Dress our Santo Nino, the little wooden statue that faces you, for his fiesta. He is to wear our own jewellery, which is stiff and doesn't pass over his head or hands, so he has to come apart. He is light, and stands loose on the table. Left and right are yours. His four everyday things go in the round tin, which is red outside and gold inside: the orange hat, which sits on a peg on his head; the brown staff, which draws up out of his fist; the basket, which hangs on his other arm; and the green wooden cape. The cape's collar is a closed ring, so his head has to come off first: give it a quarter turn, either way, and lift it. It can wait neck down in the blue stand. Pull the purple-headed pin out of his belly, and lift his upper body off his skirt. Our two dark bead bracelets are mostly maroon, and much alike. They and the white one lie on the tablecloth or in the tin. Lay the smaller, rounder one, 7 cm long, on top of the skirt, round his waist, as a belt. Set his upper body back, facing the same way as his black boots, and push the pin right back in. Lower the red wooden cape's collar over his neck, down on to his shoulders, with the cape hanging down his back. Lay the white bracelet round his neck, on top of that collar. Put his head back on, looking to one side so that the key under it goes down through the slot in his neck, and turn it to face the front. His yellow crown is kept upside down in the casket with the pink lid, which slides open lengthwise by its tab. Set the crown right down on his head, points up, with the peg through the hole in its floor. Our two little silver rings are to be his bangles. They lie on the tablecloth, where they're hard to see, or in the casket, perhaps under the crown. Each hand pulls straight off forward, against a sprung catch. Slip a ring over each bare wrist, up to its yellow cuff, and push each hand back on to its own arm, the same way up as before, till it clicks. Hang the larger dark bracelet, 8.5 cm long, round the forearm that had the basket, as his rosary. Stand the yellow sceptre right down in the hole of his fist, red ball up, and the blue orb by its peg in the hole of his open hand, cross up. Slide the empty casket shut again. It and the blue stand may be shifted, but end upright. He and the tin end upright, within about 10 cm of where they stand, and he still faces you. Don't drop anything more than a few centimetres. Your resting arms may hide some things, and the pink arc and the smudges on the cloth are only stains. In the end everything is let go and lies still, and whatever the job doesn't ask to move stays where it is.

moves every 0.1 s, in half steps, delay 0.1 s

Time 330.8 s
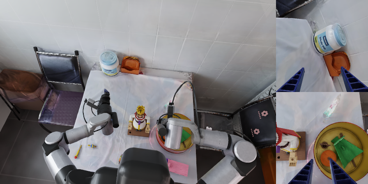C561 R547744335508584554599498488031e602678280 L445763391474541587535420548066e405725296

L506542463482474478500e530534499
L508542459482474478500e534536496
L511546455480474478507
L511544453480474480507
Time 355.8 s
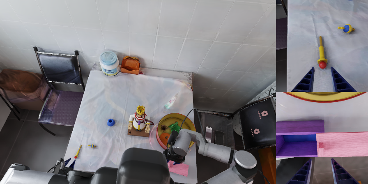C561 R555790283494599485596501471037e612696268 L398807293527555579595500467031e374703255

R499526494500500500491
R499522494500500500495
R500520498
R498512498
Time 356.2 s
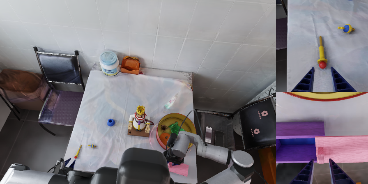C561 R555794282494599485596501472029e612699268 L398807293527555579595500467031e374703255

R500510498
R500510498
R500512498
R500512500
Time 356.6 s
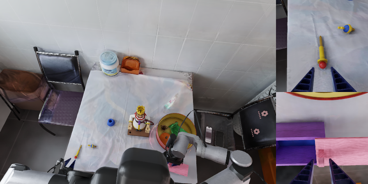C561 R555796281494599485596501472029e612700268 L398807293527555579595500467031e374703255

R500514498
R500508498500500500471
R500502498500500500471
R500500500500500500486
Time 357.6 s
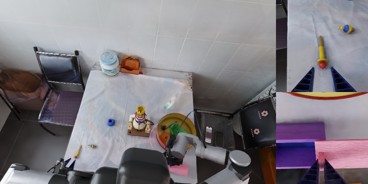C561 R555798281494599485596501471010e610702270 L398807293527555579595500467031e374703255

hold
R486502505
R473504509
R451504515
R438504519
R434504521
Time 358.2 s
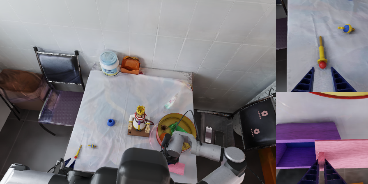C561 R545798284494599485596501471010e606706275 L398807293527555579595500467031e374703255

R440504518
R449504515
R461504512
R471504509e475524515
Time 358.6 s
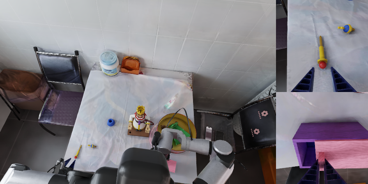C561 R534798288494599485596501471010e598710282 L398807293527555579595500467031e374703255

R477504506e479522510
R481504506
R485504506
R488504503
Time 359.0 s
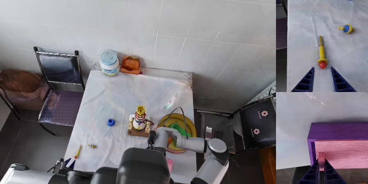C561 R529798289494599485596501471010e594713285 L398807293527555579595500467031e374703255

R492504503
R492504503
R492502503
R492502503
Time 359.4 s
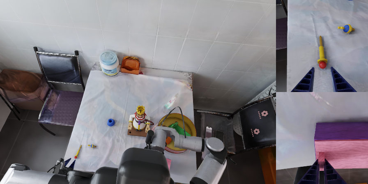C561 R527798290494599485596501471010e592713286 L398807293527555579595500467031e374703255

R492502503
R494502501
R496504500
R496504500
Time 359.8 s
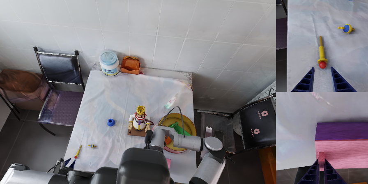C561 R527798290495599484596500471010e591714287 L398807293527555579595500467031e375704256

R496502500
R496502500
R496504500
R496504500
R496502500
R496502500
R496504500
R496504500
R496502500
R496502500
R496504500502500502515 L506516521500496500500
R496504500502500502515 L515530543500492500500
R500478504500498500511 L517528550502492500500
R505452508 L513522543
R527448507 L507516529
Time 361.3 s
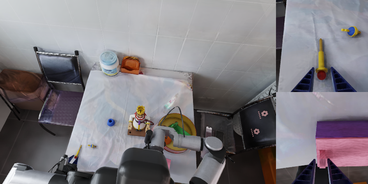C561 R527794290495599484596501472023e593712286 L402813300524556580596499472031e375707257

R550458499 L503510524
R542472498 L501508514
R544476495 L499504512
R552476493 L499504508
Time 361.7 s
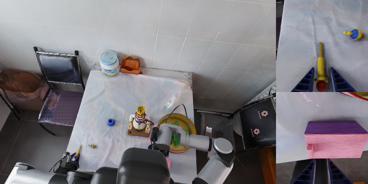C561 R536787290495599485596501472023e599706283 L402815303524555580596500472031e376709258

R552478495e540482460 L499502508
R528488495e524494475 L499502506
R524490495 L499500506500498500494
R526488495 L498500504500498500494
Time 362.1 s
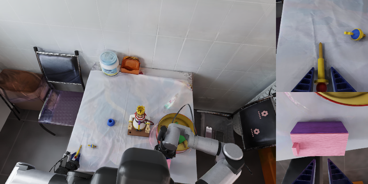C561 R544784289495599485596501472023e605702277 L402816304524555580596500472028e376710258

R526488497 L498498504500500500488
R520490496 L498498504500500500488
R516492498 L498498502502500500488
R512492499 L498498502502500500494
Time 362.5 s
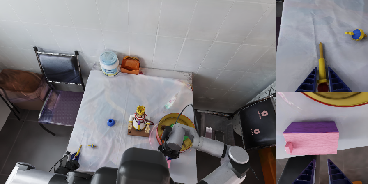C561 R548782288495599485596501472023e608700274 L402816304524555580596499472021e376709258

R512494499 L500498502500500502494
R512494497 L500498502500500502494
R510494497 L498500502500498500504
R510494499 L496500502
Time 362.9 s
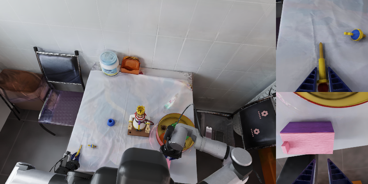C561 R551781288495599485596501472023e609698272 L403816304524555580596500472021e376710258

R506496499 L496498502
hold
hold
hold
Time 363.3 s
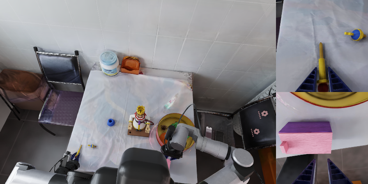C561 R551781288495599485596501472023e610698271 L402816304523555580596500472021e376710258

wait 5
L500500500500500500514
L500500500500500500508
hold
hold
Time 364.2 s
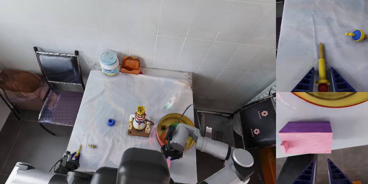C561 R551781288495599485596501472023e610698271 L402816304523555580596500472029e376709258

hold
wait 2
L502500500484500504500
L502502500471498509500
L507496507467498510500
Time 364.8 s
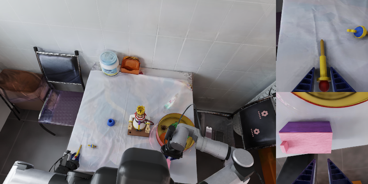C561 R551781288495599485596501472023e610698271 L401816304519565573596501474029e375704260

L513498505464498506500
L513496507467500508500
L513496507467500508500
L511496507480500502494
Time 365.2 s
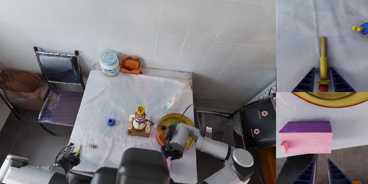C561 R551781288495599485596501472023e610698271 L401817304513584553597501476029e375693264

L511496507498502498494
L504500498500500500488
L502500498500500500488
L502500498500502500489
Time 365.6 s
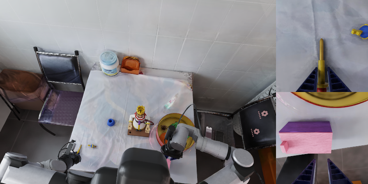C561 R551781288495599485596501472023e610698271 L403816304513584552597500476013e375691265

L500500500500502500492
L500502500500500500494
L500502500500500500495
L500500500500502500495
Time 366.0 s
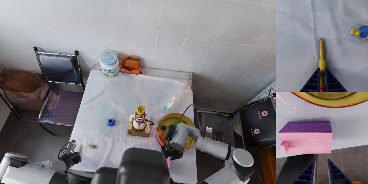C561 R551781288495599485596501472023e610698271 L403816305513584552597500475010e375691265

L500500500500502500504
hold
hold
hold
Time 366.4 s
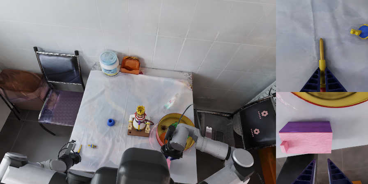C561 R551781288495599485596501472023e610698271 L403816305514584552597500475010e375690265

L502476500498500500500
L506450501498498498500
L532444513489488491500
L554454518480480486500
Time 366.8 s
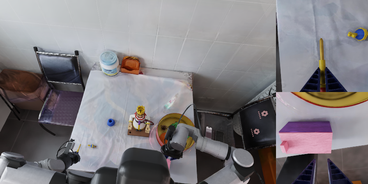C561 R551781288495599485596501472023e610698271 L403809304512587548598497480010e376684265

L570456531480478482500
L567460527480478480500
L567460529478478480500
L568462531478478482500
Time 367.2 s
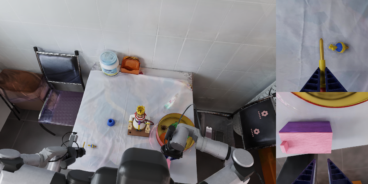C561 R551781288495599485596501472023e610698271 L415802308516592536599484498010e377678266

L572460531476474480500
L576458532476474478500
L578456530476474478500
L572458533476476480500
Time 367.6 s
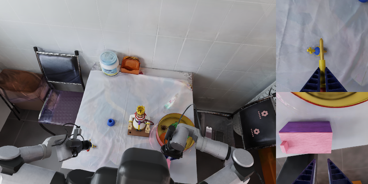C561 R551781288495599485596501472023e610698271 L428795313523595523594473520010e378678270

L564462531478478482500
L557466528478478484500
L557466528478478484500
L557466528478478484500
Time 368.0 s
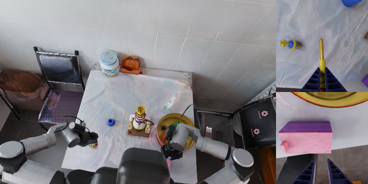C561 R551781288495599485596501472023e610698271 L441787318532594511585467542010e380681276

L557466526478478484500
L559466526478478482500
L559466526478478482500
L557466526478476484500
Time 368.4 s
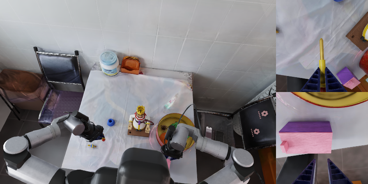C561 R551781288495599485596501472023e610698271 L453781322542591501571466561010e383685282

L557466524478476484500
L559466524478478484500
L559466524478478482500
L559464524478478482500e514530523
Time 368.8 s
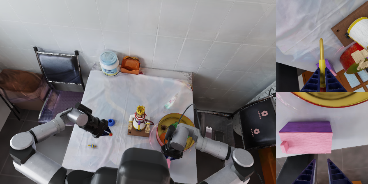C561 R551781288495599485596501472023e610698271 L465774327553584495555470578010e386689288

L557466524476478484500e514530521
L559466522476476482500
L557466522478476482500
L559464524478478482500
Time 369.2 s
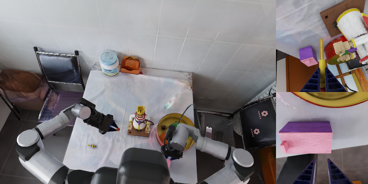C561 R551781288495599485596501472023e610698271 L477767332564576491537480591010e389694292

L559466524478478484500
L550470521480480486500
L538476514487488489500
L531484511489490491500
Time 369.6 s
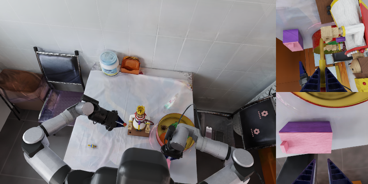C561 R551781288495599485596501472023e610698271 L487761336572568490522490597010e392697295

L531488511489488491500
L527490509491490491500
L521492506493492493500
L519494506493494495500
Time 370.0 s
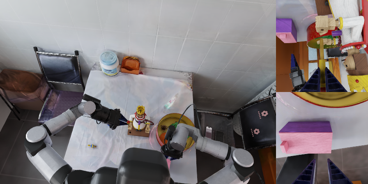C561 R551781288495599485596501472023e610698271 L492759338577564492514495599010e394699297

L514496503496496496500
L508502501
L504506500
L504510498498500498500
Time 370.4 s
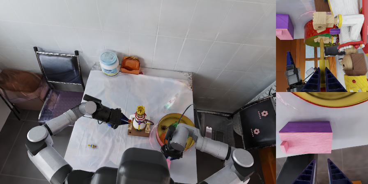C561 R551781288495599485596501472023e610698271 L493760339578562492512497599010e394700297

L504514498
L504510498
L504504500
hold
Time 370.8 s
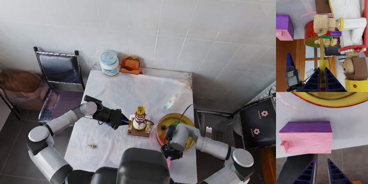C561 R551781288495599485596501472023e610698271 L494762339578562492512498599010e395701297

hold
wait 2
L496506498
L490512499
L492510499
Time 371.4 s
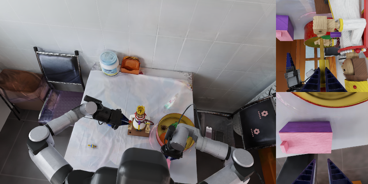C561 R551781288495599485596501472023e610698271 L493763339578562492512497599010e395702297

L496508498
L500510500
L500512500
L500510498
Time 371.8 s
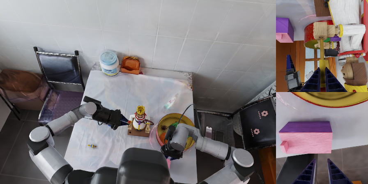C561 R551781288495599485596501472023e610698271 L492765339578562492512497599010e395703297

L500512498
L500512498
L500508498
hold
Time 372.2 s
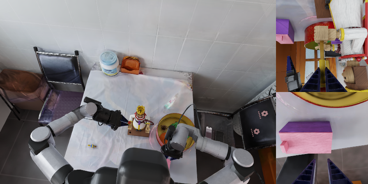C561 R551781288495599485596501472023e610698271 L492767339578562492512498599010e395704297

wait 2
L500514500
L500526500
L498528500
L498514500
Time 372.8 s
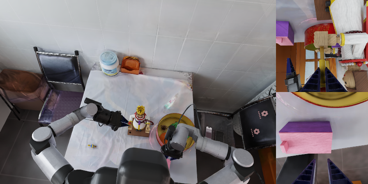C561 R551781288495599485596501472023e610698271 L493770338578561492512498599010e396706297

L500510500
L500512502
L498516500
L498514500
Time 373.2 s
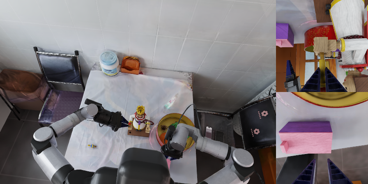C561 R551781288495599485596501472023e610698271 L493772339579561492512498599010e396707297

L498514500
L500514502
L498510500
L498504500
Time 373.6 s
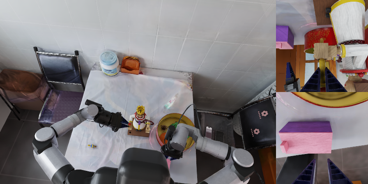C561 R551781288495599485596501472023e610698271 L493775338578561492512498599010e397709298

hold
hold
hold
R530496501 L498500500498500500517
R561490502 L500500500498500500517
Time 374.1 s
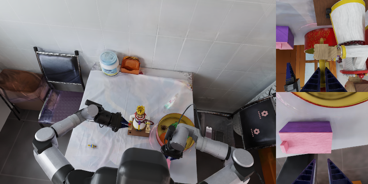C561 R553780288494599485596501473023e611696269 L492775339578562492512498599015e397709297

R569490503 L502500500500500500511
R565490503 L482486500
R569490503 L460472502
R567490505 L454466505
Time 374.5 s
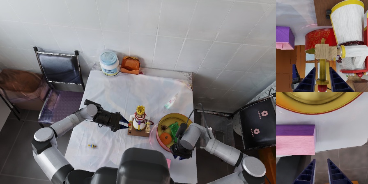C561 R568778288495599485596501473023e616690260 L488773339578562492512498599026e395707296

R567490505 L453490493498500504500
R569490505 L444510484499500508500
R567490505 L444518480501500510500
R536494502 L443524478501500510507
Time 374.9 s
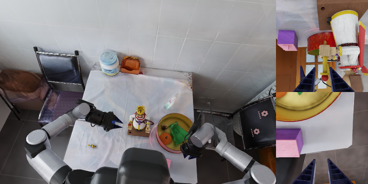C561 R582776289495599485596501473023e618685254 L477773337575566492512498599026e390703292

R510498501 L443530474499500510507
L439534474499500510500
L439532476501502510500
L439532474499500512500
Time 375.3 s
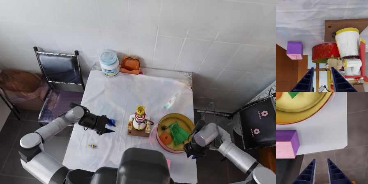C561 R583776289495599485596501472023e618684252 L465779333570571493512498599032e386700287

L441532474499500512500
L441532476501500512509
L439532476501500510509
L441530476499500510505e485500475
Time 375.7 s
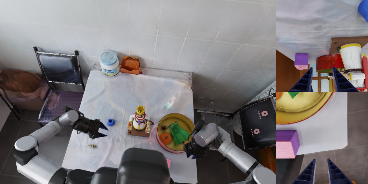C561 R583776289495599485596501472023e618684252 L452786328564577493513498599041e383698283

L439532476499500512500
L439530478501500510500
L439530478501500510500
L439532478499498512500
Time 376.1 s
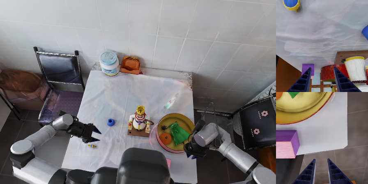C561 R583776289495599485596501472023e618684252 L440792323558581493513499599041e381697279

L439532478499498512500
L444528480501500510500
L462518486501500506500
L469516489501498506500
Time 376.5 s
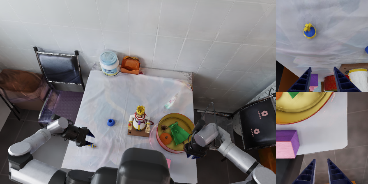C561 R583776289495599485596501472023e618684252 L430798319552585493513500599041e379696276

L471516491501498506500
L471514489
L475512491500500504500
L481508492
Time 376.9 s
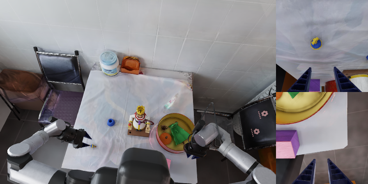C561 R583776289495599485596501472023e618684252 L424801317549587494512499599041e379696275

L485506496500500504500
L488506497
L488506497
L489506495
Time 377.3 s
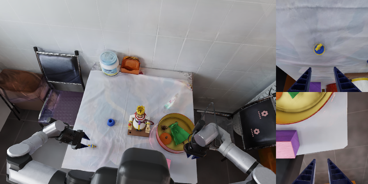C561 R583776289495599485596501472023e618684252 L421802317548588495513499599041e379696274

L491504495498500502500
L494504497
L496502498
hold
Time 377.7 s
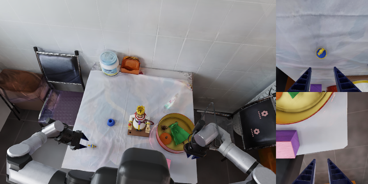C561 R583776289495599485596501472023e618684252 L419803316547588494513500599041e379697274

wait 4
L512520497
L520536496
L517536494
L510528499
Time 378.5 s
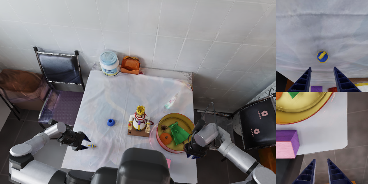C561 R583776289495599485596501472023e618684252 L423808315547588494513500599041e379700275

L510526499
L510522499
L506516499
L502510500
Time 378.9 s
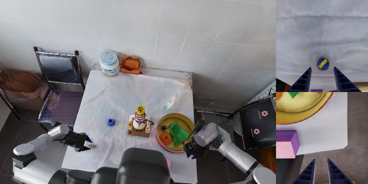C561 R583776289495599485596501472023e618684252 L425812315547588494513500599041e380703276

L502510502
L504510500
L504512500
L504512502
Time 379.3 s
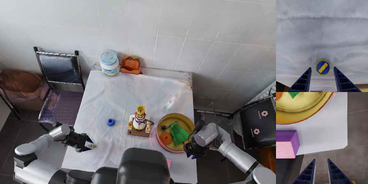C561 R583776289495599485596501472023e618684252 L426814314547588494513500599041e380705276

L504510502
L502506502500498502494
L500502502500498502494
L500500502502500500488
